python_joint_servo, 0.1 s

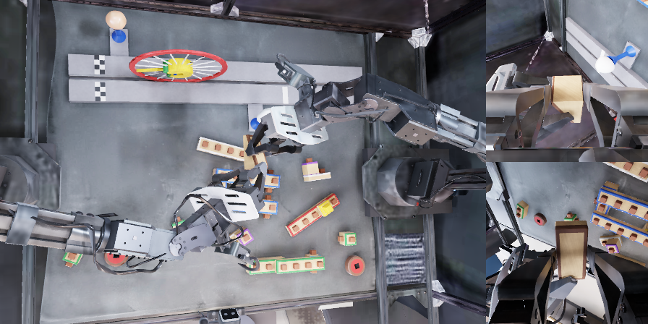R joints -20 2 2 27 63 58, 58 -5 247, -27 48 -83, 0 -86 -50, 31. L joints -16 -2 27 76 45 7, 26 1 246, 50 -74 -44, 0 51 -86, 32. Camera -4 197 870, 7 -27 -96, -2 -96 27
right.servo_j([-0.351, 0.042, 0.037, 0.477, 1.106, 1.015])
right.gripper.move(0.031)
left.servo_j([-0.281, -0.037, 0.465, 1.331, 0.777, 0.130])
left.gripper.move(0.032)

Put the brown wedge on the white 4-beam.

right.servo_j([-0.351, 0.042, 0.037, 0.475, 1.106, 1.016])
right.gripper.move(0.000)
left.servo_j([-0.280, -0.038, 0.465, 1.334, 0.777, 0.128])
left.gripper.move(0.043)
